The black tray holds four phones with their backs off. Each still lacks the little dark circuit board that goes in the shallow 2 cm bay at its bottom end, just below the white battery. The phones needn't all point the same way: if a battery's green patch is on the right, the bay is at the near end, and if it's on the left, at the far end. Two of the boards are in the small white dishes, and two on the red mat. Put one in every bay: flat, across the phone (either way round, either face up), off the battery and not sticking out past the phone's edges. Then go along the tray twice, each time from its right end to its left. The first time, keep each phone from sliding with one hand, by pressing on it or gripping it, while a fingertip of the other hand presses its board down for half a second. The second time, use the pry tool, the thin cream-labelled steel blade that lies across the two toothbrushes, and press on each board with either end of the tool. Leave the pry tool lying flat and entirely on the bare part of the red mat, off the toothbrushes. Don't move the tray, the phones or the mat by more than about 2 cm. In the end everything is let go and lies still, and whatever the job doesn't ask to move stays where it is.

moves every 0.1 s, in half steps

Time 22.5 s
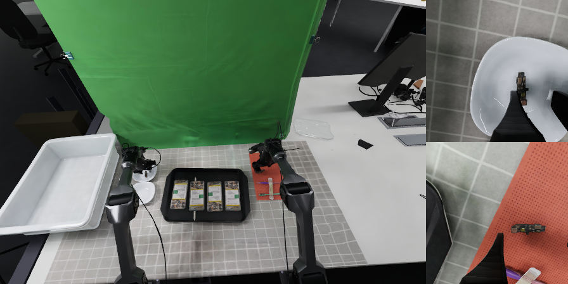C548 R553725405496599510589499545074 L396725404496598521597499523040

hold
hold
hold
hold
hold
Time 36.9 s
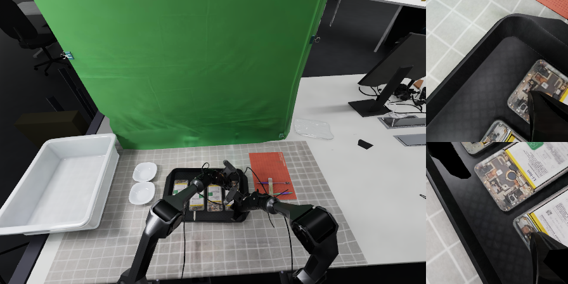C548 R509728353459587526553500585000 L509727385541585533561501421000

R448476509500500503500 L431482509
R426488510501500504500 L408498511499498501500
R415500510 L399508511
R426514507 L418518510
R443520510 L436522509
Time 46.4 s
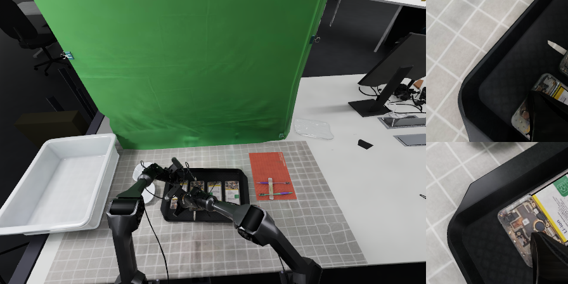C548 R447730358459587526553500585000 L445730392540586532562500421000

R510522490496500496500 L506514489496500501500
R490486504504500507500 L507490502503500500500
R501466504 L506480497
R514446503500502503500 L504468493
R552434511493508501500 L500444486501496501500
R587430516489516500500 L495422480503492500500
R633454525480528497500 L485422462504488501500
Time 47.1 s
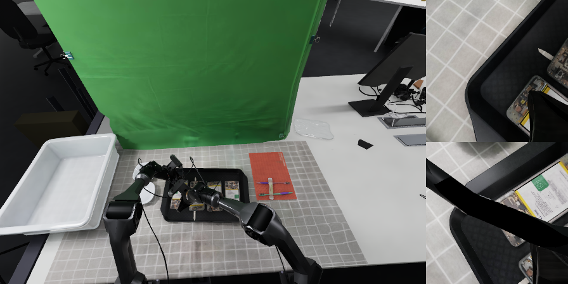C548 R452722359459588525556502583000 L445723391540585533563501422000

R659478530476536495500 L477436444501486501500
R672494531472542494500 L463458422501480501500
R675498529469546494500 L454472409503474500500
R673496527468552492500 L445478400506470497500
R672494526469556491500 L442478403510464496500
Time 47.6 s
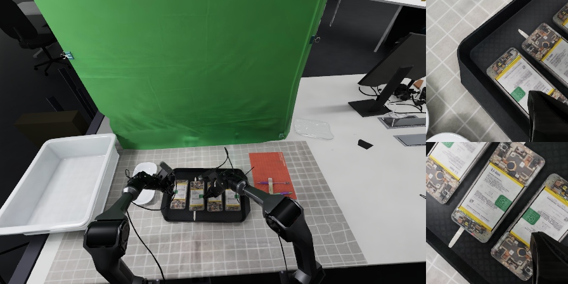C548 R486719366472594519577511563000 L439713374537585538572500431000

R671496524470558490500 L444478401511464495500
R672496523472560488500 L444478401513464496500
R674498521473558487500 L444478399513466496500
R676498522476558487500 L442478397511466495500
R676498522479554484500 L442480397511468495500
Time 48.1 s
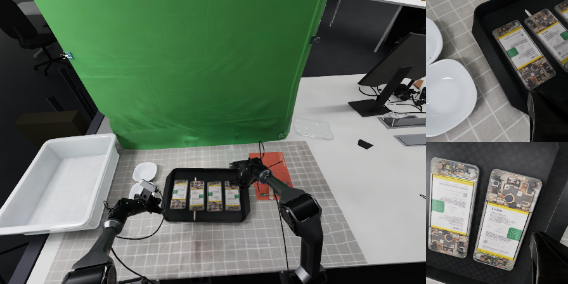C548 R521719373486599510597512523000 L428708353529580552587501451000

R678498520482552484500 L445482397510470493500
R672498520486546486500 L454486403509478494500
R666500523488540487500 L463490410506484494500
R631506518490528490500 L474492430504490496500
R600514512493518493500 L484496446501494496500
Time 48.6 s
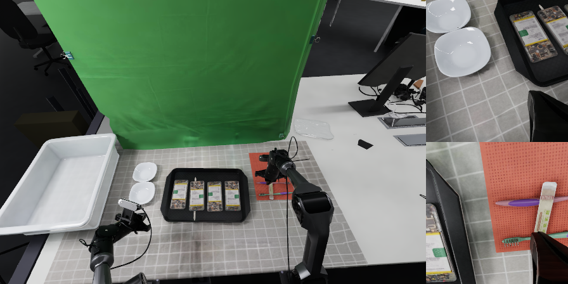C548 R557719379498600504599502490000 L416703334521575563595501468000

R555512502496510496500 L495500469
R527508499 L503504483
R510504499 L506504492
R506504497 L503506494
R506504497 L503506494
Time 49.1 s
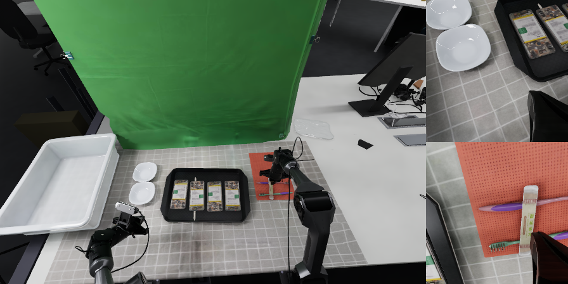C548 R561719380500600503599501487000 L415703331521575563595500468000

R506502497 L503506494
R506502497 L504504496
R504502499
hold
hold
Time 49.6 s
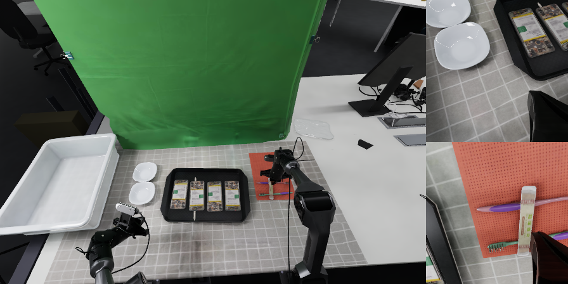C548 R561720379500600503599501487000 L416703331521575563595500468000

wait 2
R497514494497498500537
R494528491497498500537
R493546490497496500525
R490558490497496500506
R490552498
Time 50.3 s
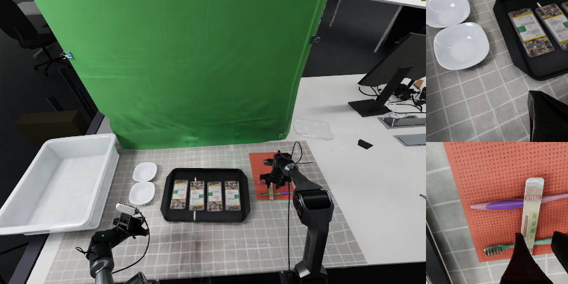C548 R562725377500600499599500487036 L416703331521575563595500468000

R491540503
R493526504
R491518506
R493512504
R493508504
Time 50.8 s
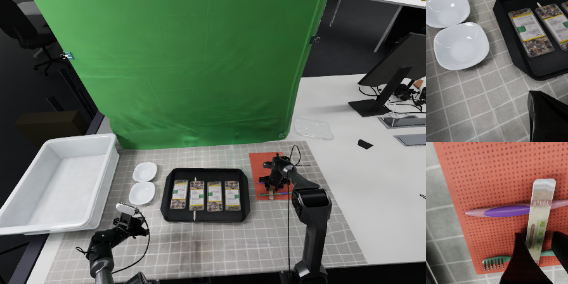C548 R562731377500600499599500488036 L416703331521575563595500468000

R494504503
R493504504
R494504503
R494502503
R496502501
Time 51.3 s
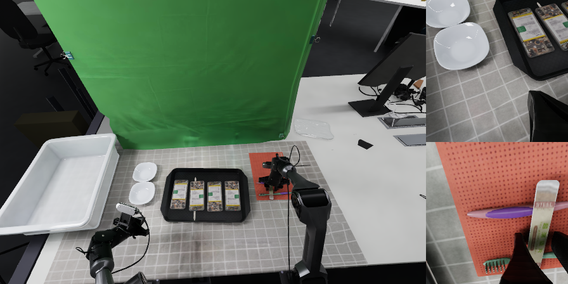C548 R561731377500600499599500488036 L416703331521575563595500468000

hold
hold
hold
hold
R500500500499500501463
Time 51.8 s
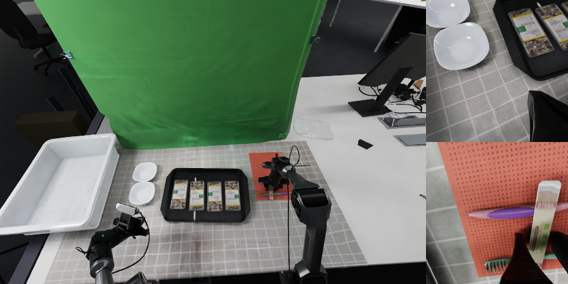C548 R561732377500600500599500488029 L416703331521575563595500468000

R500500500500500500463
R500500500500500500479
R500498500500500500482
R500500500500500500482
R500500500500500500482
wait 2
R499488499
R497476500
R482446495503494503490
R466418497508488506490
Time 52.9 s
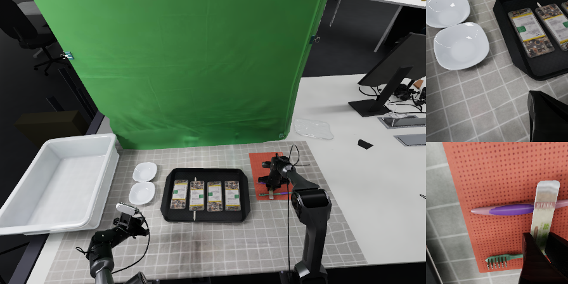C548 R560730377500600499599500489018 L416703331521575563595500468000

R418418487521468513490
R379432478531454520490
R337450460545434523490
R317458457558424525490
R314464451565422521490
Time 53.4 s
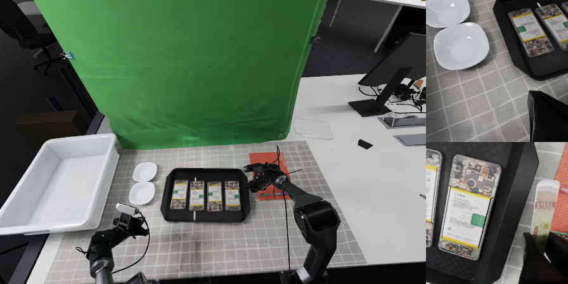C548 R536719370485597517596510526018 L416703331521575563595500468000

R317466451566426517490
R348492461555446511490
R376514470542464509490
R421520484525484506490
R455518496513494504490
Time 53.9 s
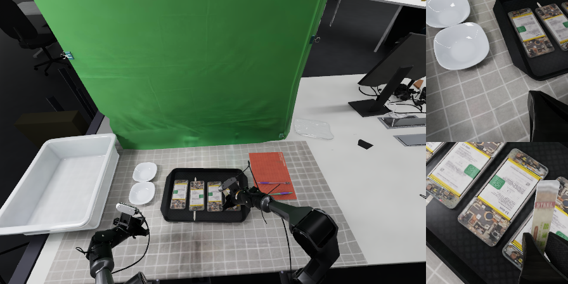C548 R505720360467586539578502563018 L416703331521575563595500468000

R480510502506500503490
R493502504
R496500504
R497498503
R497498503
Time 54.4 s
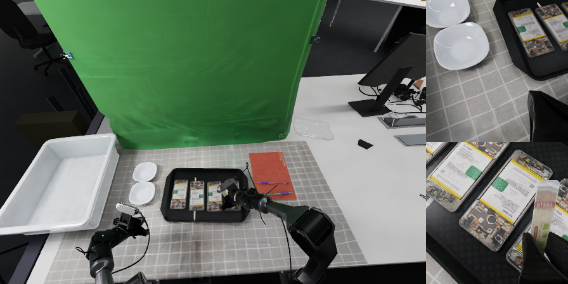C548 R504721361467585540578501562018 L416703331521575563595500468000

R499498504
hold
hold
hold
hold
R501510501499500499490
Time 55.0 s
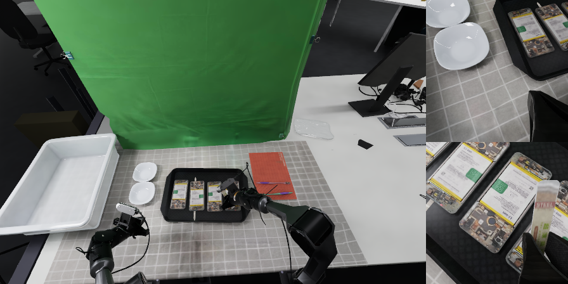C548 R504721361466585541578501562018 L416703331521575563595500468000

R501522501496502496490
R509534492492500491490
R514538483487500490490
R513534482489500491490
R514534480487500490490
R516536479487500490490
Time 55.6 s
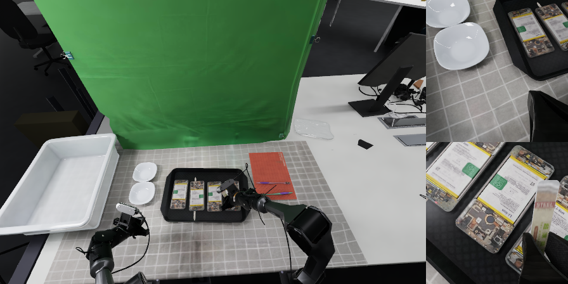C548 R504724361468586540579501562018 L416703331521575563595500468000

R517538478486500488490
R519540476486500488490
R520542475485500487490
R516536479487500490490
R514530483489500491490
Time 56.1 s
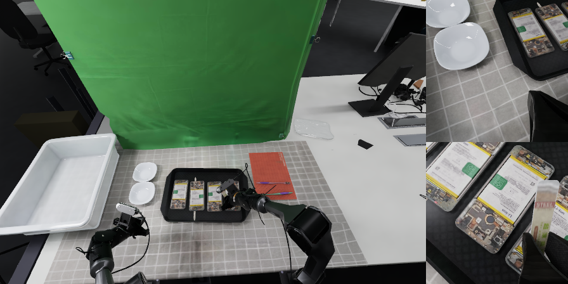C548 R504724361468586540579500562018 L416703331521575563595500468000

R504512496496500499490
R494494506501500501490
R493476510
R490458513
R475458541504502504490
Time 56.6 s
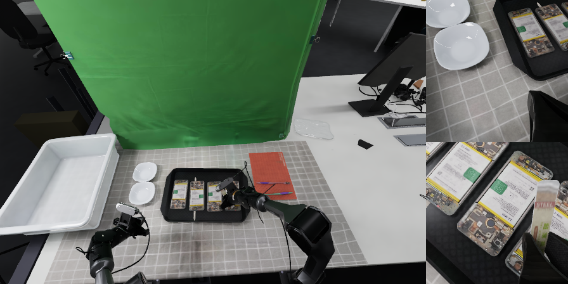C548 R503721363468586540578500562018 L416703331521575563595500468000

R461464563507502507490
R440474597514502512490
R431484619515504513490
R428488627517506514490
R426484630518506516490
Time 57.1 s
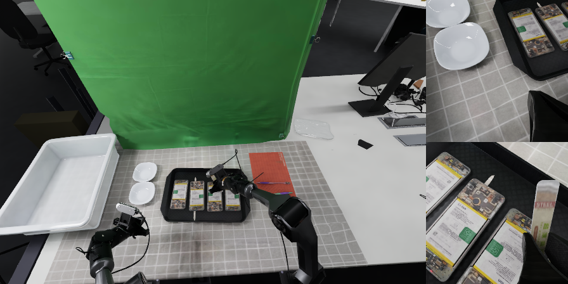C548 R491719381463580548579500561018 L416703331521575563595500468000

R440492605514504512490
R456502578508504509490
R478504543503504506490
R493498521
R501492510
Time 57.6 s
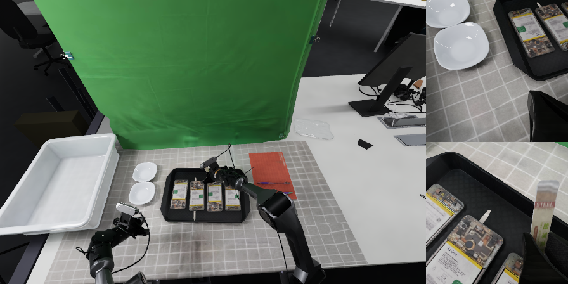C548 R482721395460575553580500561018 L416703331521575563595500468000

R501490507
R501490507
R503490506
R503492506
R503496503
